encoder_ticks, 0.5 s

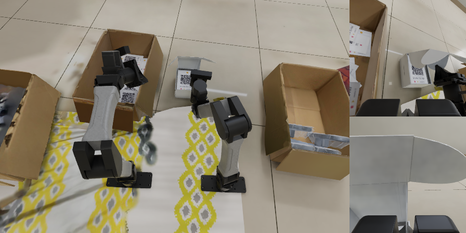R joints 21 113 53 64 26 0, 519 -90 141, 99 -9 6, -9 -100 -3, 1. L joints 6 79 74 -33 30 -16, 370 153 244, 73 -43 -53, -13 -85 51, 0. Camera -147 22 878, 48 0 -88, 4 -100 2
2288,3335,2654,2772,2346,2050,1,2114,2947,2889,1675,2387,1868,0

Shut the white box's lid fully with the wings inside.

2287,3337,2657,2759,2332,2055,0,2114,2947,2889,1675,2387,1868,0
